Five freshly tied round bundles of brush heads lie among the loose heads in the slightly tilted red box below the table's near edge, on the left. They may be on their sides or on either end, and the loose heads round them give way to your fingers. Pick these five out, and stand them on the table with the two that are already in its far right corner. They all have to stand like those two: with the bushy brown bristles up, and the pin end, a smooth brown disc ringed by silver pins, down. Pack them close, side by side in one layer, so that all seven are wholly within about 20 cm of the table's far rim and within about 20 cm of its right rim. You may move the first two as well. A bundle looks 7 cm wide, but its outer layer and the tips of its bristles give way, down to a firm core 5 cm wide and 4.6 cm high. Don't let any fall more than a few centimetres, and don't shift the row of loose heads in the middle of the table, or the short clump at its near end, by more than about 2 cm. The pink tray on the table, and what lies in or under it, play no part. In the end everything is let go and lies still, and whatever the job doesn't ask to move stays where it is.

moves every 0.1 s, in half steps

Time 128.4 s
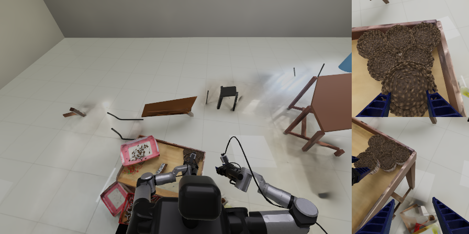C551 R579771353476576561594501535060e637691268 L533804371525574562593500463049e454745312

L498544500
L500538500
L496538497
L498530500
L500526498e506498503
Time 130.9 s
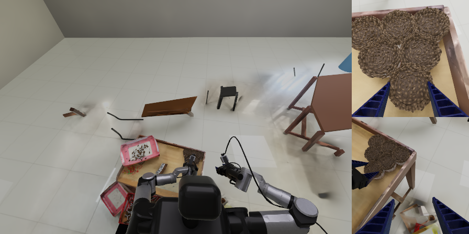C551 R579771353476576561594501535060e637691268 L532811371524575562593500464060e454745312

L485434483498498498500
L490462486e482484511
L501482496
hold
hold
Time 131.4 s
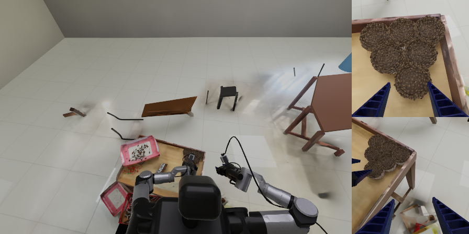C551 R579771353476576561594501535060e637691268 L530804369524575561594499465060e450743314

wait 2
L496500501502496498500e496504497
L478498508503488494500e486512487
L451494513506476489500e470522474
L421488522509460483500e456532460
L396484522512450478500e447538446
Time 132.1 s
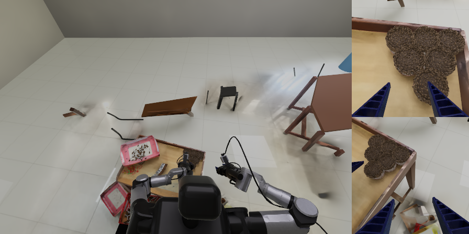C551 R579771353476576561594501535060e637691268 L518802373516569571599491486060e444747308

L370476521517442475500e439538432
L343468516521436475500e433536421
L320458506527432474500e433530411
L304446493533432475500e432522404
L301436476535434478500e436512403
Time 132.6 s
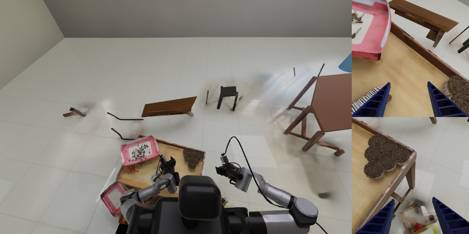C551 R579771353476576561594501535060e637691268 L474790376482548586586465537060e428754287

L308428461538438482500e444504406
L322422451539444487500e451496412
L345424446536452490500e460490420
L375428447532462494500e467488433
L409444455525474496500e475488449
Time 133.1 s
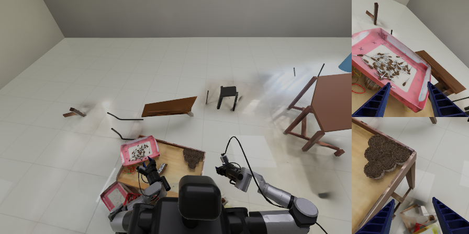C551 R579771353476576561594501535060e637691268 L435770364449523583561442554060e417753268

L446466472515484497500e485492469
L478488488506494499500e494496487
L494496497
hold
hold
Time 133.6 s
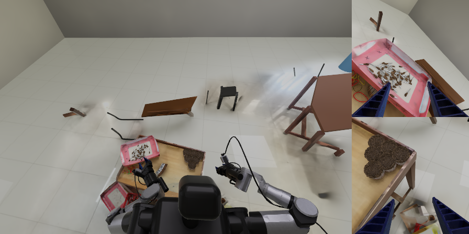C551 R579771353476576561594501535060e637691268 L430767362445519581558439554060e414751264

hold
L497512491495502505500e493494493
L490548468483512517500e472476473
L476598429468524533500e447450446
L464640384452534542500e434424429
L454660337439540546500e432404429
